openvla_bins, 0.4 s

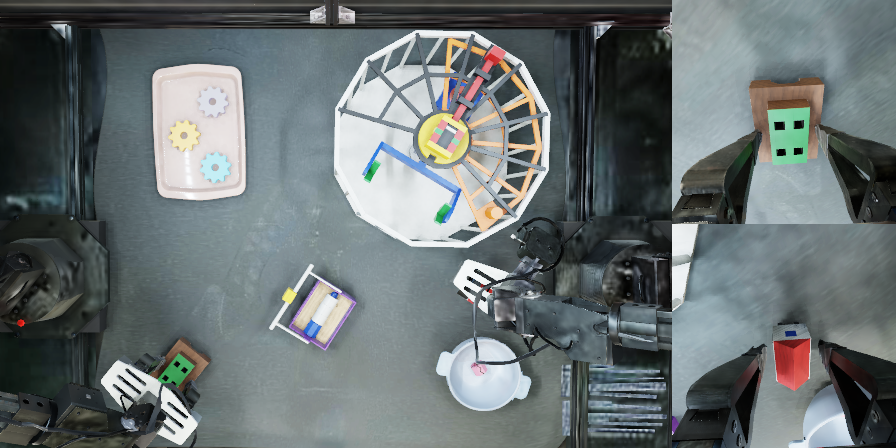R 242 110 865, 2 -3 100, 85 52 0, 43. L -265 247 862, -2 -5 100, -77 -63 -5, 48. Camera 897, 1 3 -100

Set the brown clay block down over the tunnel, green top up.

128 128 128 128 128 128 179 128 129 127 128 128 128 104
